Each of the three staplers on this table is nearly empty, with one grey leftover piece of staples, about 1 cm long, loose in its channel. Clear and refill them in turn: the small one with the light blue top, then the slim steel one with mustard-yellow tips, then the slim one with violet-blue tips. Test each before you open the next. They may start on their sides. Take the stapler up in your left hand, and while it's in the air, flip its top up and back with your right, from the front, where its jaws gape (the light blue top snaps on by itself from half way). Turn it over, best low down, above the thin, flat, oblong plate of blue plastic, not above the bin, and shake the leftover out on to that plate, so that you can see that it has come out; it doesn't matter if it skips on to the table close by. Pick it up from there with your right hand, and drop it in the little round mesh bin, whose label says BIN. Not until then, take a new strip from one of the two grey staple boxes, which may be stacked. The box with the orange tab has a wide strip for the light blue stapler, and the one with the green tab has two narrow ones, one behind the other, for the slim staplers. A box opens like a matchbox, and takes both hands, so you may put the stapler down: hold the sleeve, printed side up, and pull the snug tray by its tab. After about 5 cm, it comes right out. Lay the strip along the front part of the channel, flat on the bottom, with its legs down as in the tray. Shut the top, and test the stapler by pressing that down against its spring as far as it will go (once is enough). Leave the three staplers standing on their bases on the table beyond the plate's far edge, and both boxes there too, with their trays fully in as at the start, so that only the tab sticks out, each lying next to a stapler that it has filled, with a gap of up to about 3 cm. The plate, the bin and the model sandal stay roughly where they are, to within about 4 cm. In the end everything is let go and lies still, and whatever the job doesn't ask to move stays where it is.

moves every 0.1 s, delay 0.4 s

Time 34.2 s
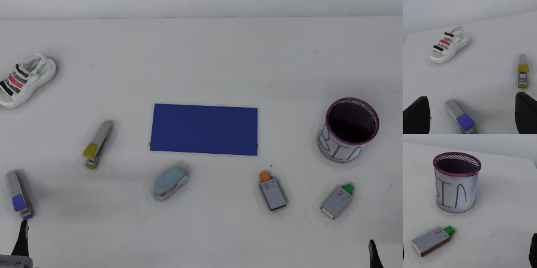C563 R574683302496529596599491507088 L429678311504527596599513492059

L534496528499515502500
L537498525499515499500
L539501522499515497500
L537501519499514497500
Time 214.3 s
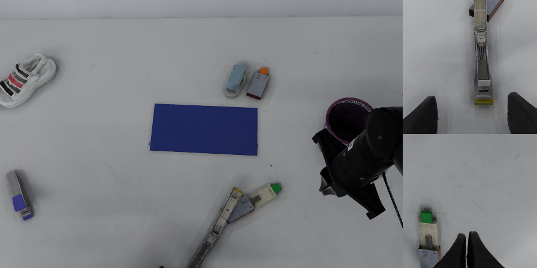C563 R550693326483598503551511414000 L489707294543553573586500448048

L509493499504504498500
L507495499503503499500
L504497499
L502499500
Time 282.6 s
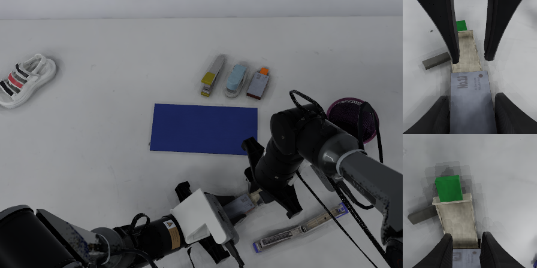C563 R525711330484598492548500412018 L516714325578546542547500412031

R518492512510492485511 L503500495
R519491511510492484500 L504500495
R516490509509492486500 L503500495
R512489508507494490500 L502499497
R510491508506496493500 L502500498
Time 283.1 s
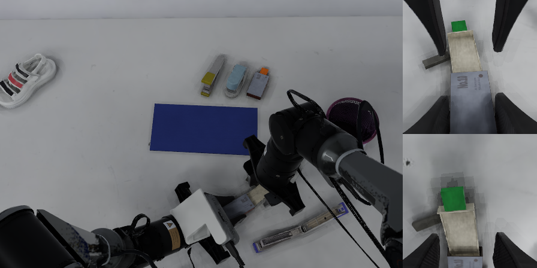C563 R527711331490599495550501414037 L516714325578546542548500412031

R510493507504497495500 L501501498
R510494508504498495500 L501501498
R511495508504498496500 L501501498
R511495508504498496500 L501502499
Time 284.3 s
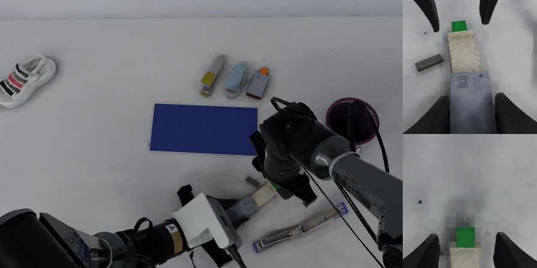C563 R534710335506600503558499419037 L517713324578546542547500412031

hold
hold
hold
R500504500
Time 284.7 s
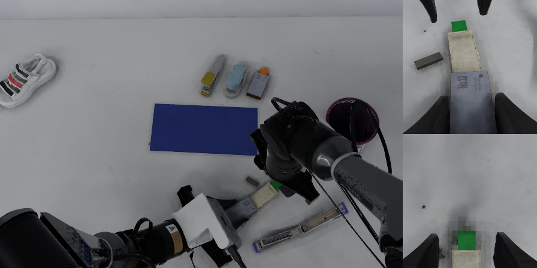C563 R535709336507600506559500419037 L517714324578546542547500412031

R500507500
R500510500
R501513500
R501516500
R502517500
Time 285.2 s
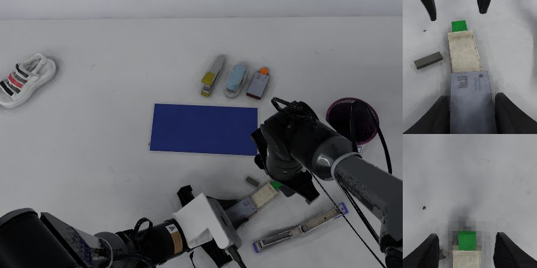C563 R535709336507600506559501419037 L517714324578546542547500412031

R502514500
R502510499
R501507499498500500495
R502506499498500500495
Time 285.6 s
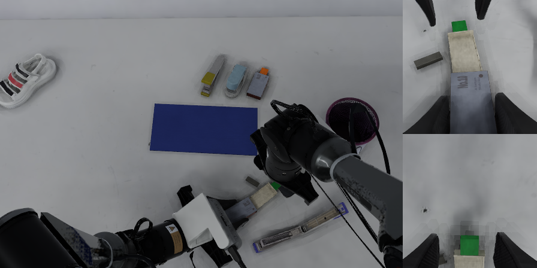C563 R535711336507600507559502419037 L517714324578546542547500412031

R502506499498500500492
R501506499498500500492
R500505498499500500492
R499503499499500500492
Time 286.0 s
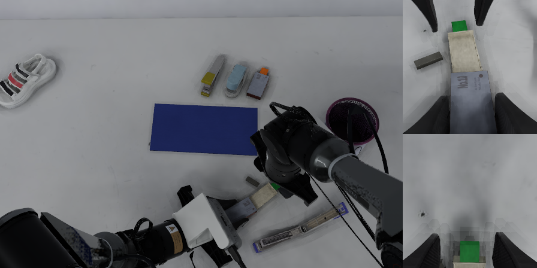C563 R535712337507600507559502419035 L517714324578546542547500412031

R499502499499500500492
R499501499500500500492
R499500499500500500494
hold
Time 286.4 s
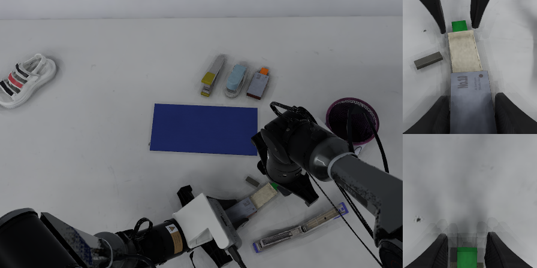C563 R536713337507600506559500419024 L517714324578546542547500412031

hold
hold
hold
R500501498499503502500
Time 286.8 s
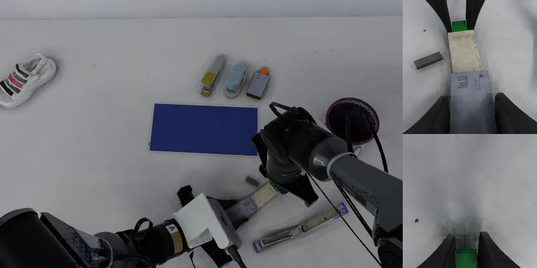C563 R536714336508600505559500419014 L517714324578546542547500412031

R500502496498506504500
R501502495497509506500
R502502495497510507500
R502500497498508505500
R501499499499505503500
R497498499500502502500
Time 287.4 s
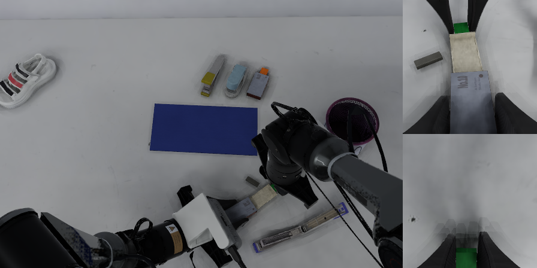C563 R535714335506600504557500418014 L517714324578546542547500412031

R495498498
R492498496
R490498495
R486498492
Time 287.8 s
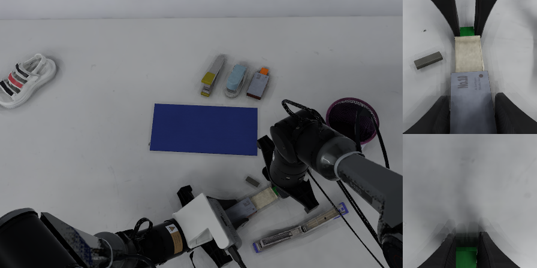C563 R536715334502600501551500414014 L517714324578546542547500412031

R483498490
R482498490
R483498490
R484498491
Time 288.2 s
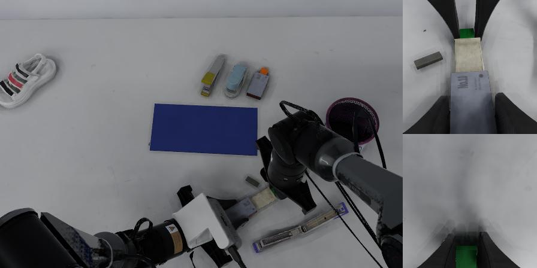C563 R534716333502600501550500414014 L517714324578546542547500412031

R486498492
R487498493
R487497493
R490497495
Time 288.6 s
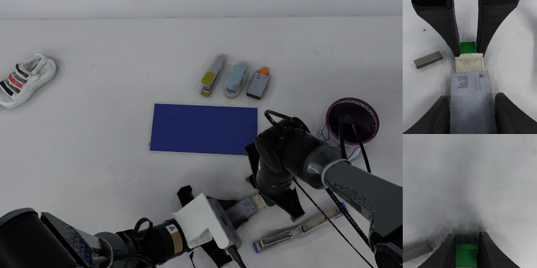C563 R529716331501600501550500414014 L517714324578546542547500412031

R494497498
R496497499
R496497499
R499497501500500501510
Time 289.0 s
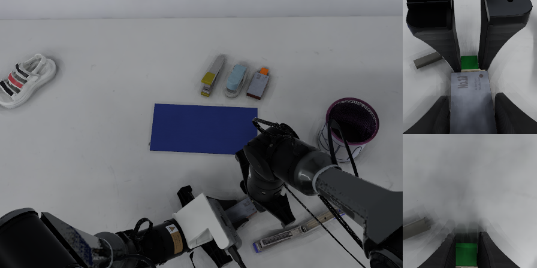C563 R526716328501600501550500413014 L517714324578546542547500412031

R502496503500500501510
R502491503500500501506
R501485502
R499477501
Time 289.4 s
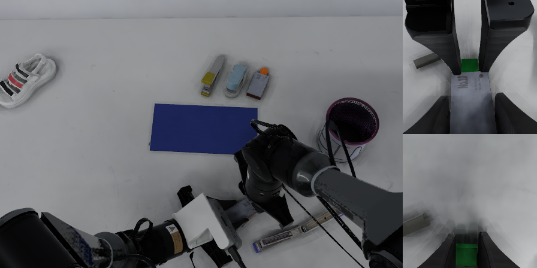C563 R525716328501600501549500413016 L517714324578546542547500412031

R497472499
R498479499
R499487499
R500494500
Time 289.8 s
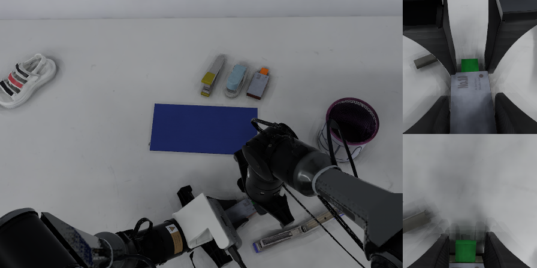C563 R525714328501600501550500413023 L517714324578546542547500412031

R499495500
R499496500
R499497500
hold
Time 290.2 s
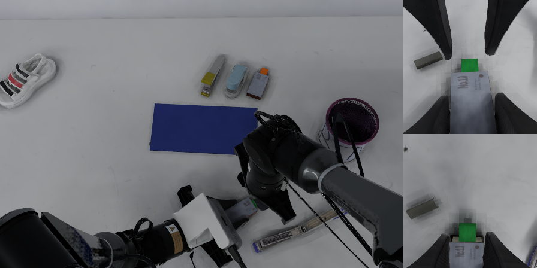C563 R525709328501600501550500413023 L517714324578546542547500412031

hold
hold
hold
R500485500501500500507 L496488503500498500500
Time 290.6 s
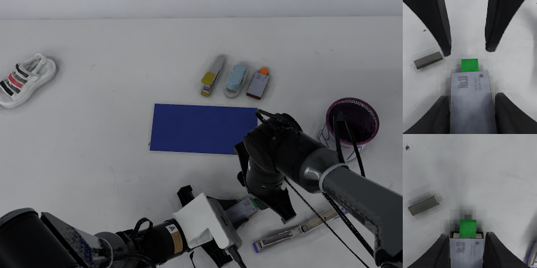C563 R525708328501600501550500413023 L517714324578546542547500412031

R501470500501500500507 L492477507500496500500
R501474500 L482480518499491500500
R502486499 L472492525498487501500
R501498499 L466501530497485501500
L463505532497483502500
L462506531498483502500
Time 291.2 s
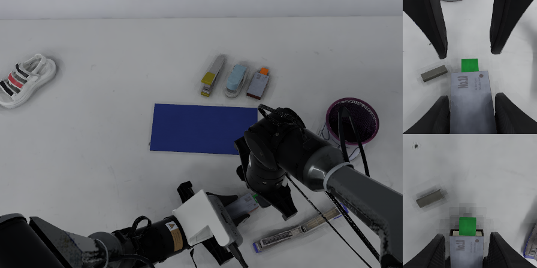C563 R525702328500600502550501413029 L516709325578544544548501413031

L462506530498483502500
L462506530498483502500
L462506531498483502500
L463506530498484501500
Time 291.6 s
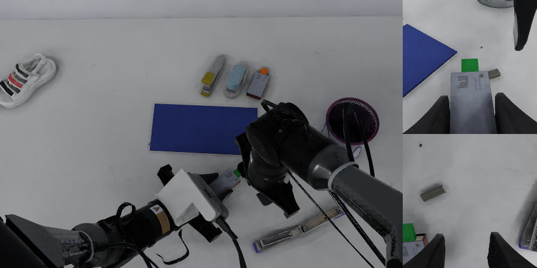C563 R525700328500600502550501413029 L508706335571544555561500421031

L465505532499484501500
L466504533499484501500
L467504533499484501500
L475503536499486501500
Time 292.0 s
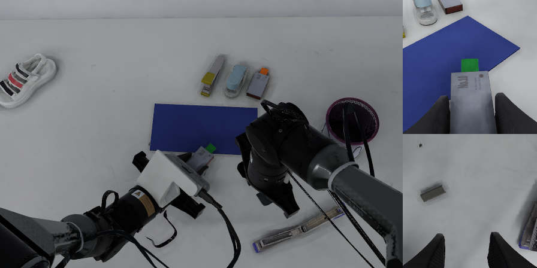C563 R525700328500600502549501413029 L497706345560544567575501433031

L483502540499488501500
L489500543499490501500
L492501530498493501500
L500500528498496501500
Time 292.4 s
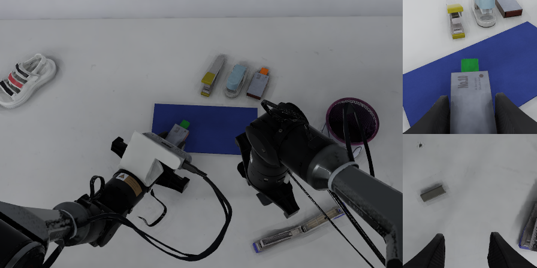C563 R525700328500600502549501413029 L487706356547543577585501447031

L509498530499499500500
L515495536
L511496529
L512496529500499500500
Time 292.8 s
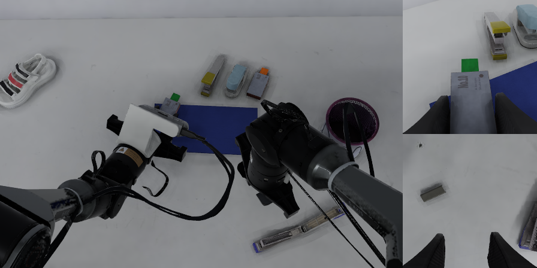C563 R525700328500600502549501413029 L485705369539542582590502456031

L514495532
L516493535
L512493526
L508499518500500500500
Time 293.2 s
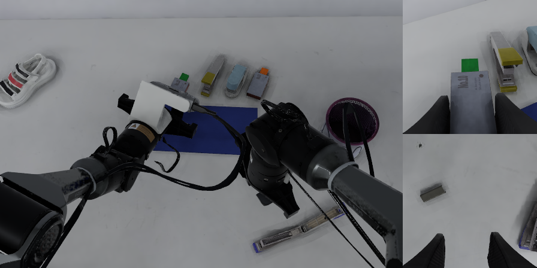C563 R525700328500600501549501413029 L490704379539542582590501457031

L506506515
L503511510
L501510505
L499507502
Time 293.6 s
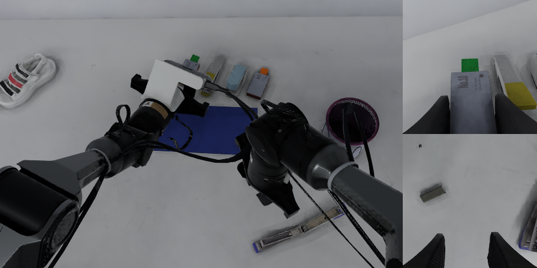C563 R525700328500600501549501413029 L495704389538542583590501457031

L499500502
L499497501501500499500
L499496500
L498496500500500500500
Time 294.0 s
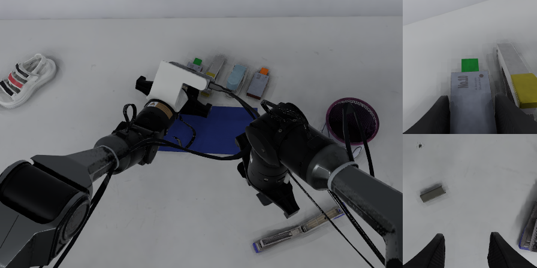C563 R525700328500600501549501413029 L496711391538544582590502457031

L498497500
L498498499499500500500
L497499498
L497498498
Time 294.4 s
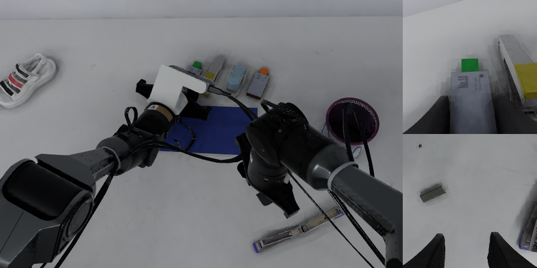C563 R525700328500600501549501413029 L495713391537544582591501458031

L497498499
L497498499
L498498499
L498498499
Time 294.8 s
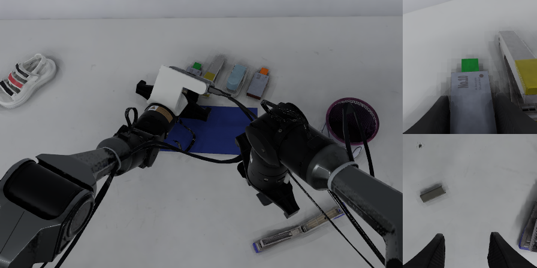C563 R525700328500600501549501413029 L495714391537544582591501458031

L498497499
L497498499
L498498499
L498498499
L499498499
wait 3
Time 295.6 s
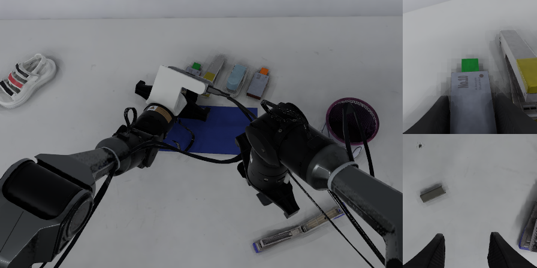C563 R525700328500600501549501413029 L495714391537544581591501458031

hold
hold
hold
hold
hold
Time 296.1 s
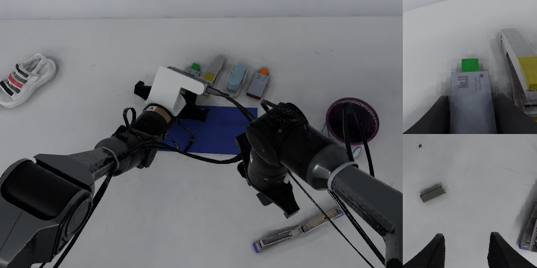C563 R525700328500600501549501413029 L495714391537545581591501458031

R500500501500492500495 L501499500500500500514
R500501503500485499495 L501499500500500500507
R500502504500479499493
R500502505500476499495
R500501505500475500500 L498494495
R500501505500475500500 L496488489
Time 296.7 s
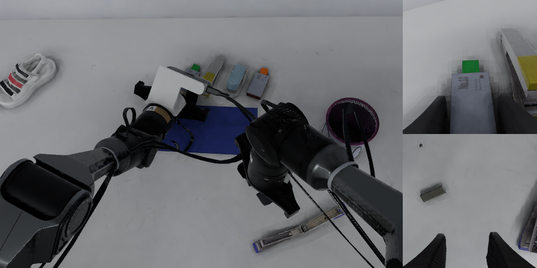C563 R525700328500600501552501415027 L495714391537545581591501458037

R500501506500476500500 L494485485
R500501507500477500500 L493484483
R500501507500477501500 L495490489
R500501506500476501500 L498496494
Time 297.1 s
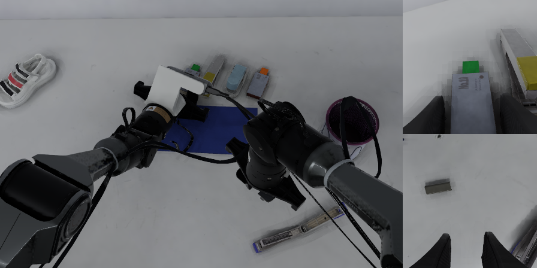C563 R525701329501600501572500431021 L494713390537545581591501458038

R500501506500476501500 L500501498
R499500507500477501500 L500504499
R498500507500477502500 L500504499
R498500507500477502500 L500503499
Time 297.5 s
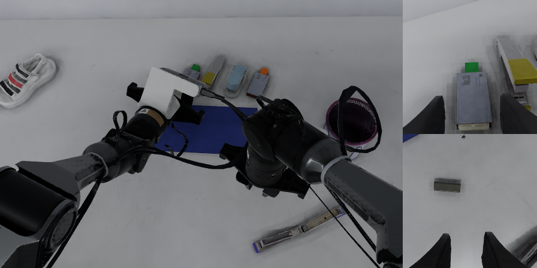C563 R525702330502600500588498453021 L492707386537545581591501458038

R498500506500477502500 L500503499
R498500506500477502500 L500503500
R498500506500477502500 L500502500
R498500506500477502500
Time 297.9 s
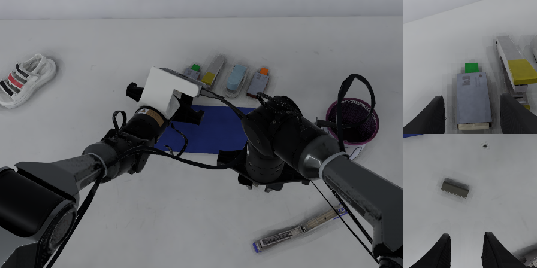C563 R525703332502600500597498478021 L492707386537545581591501458038

R498500506500477502500
R498499506500477502500 L500502500
R498499506501477502500 L500502500
R498499506500477502500
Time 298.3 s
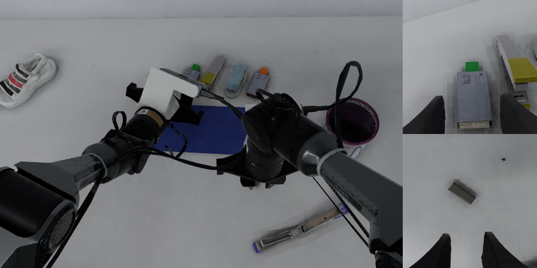C563 R525704333502600499600498504021 L492707386537545581591501458038

R498499506500477502500
R498499506500477502500
R498499505500478502500
R498499505500478502500
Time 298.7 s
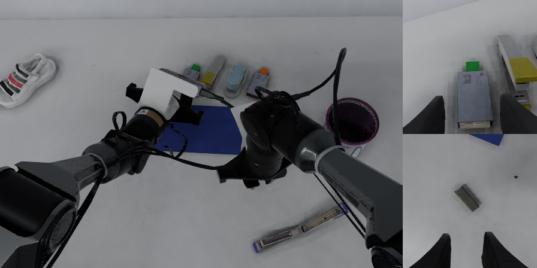C563 R525705334503600499595498530021 L492707386537545581591501458038

R498499505500478502500
R498499505500477502500
R498499505500477502500
R498499505500477502500
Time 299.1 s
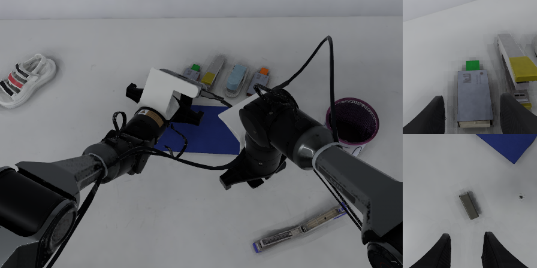C563 R525706336503600499584498554021 L492708386537545581591501458038

R498501504500484502500
R498503503500491502500
R498505503500497503500
R498505503500499503500
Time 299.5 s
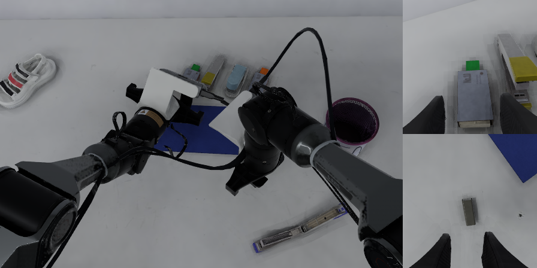C563 R525707337504600499567498574021 L492708386537545581591501458038

R498506502
R499504501
R499502499
hold
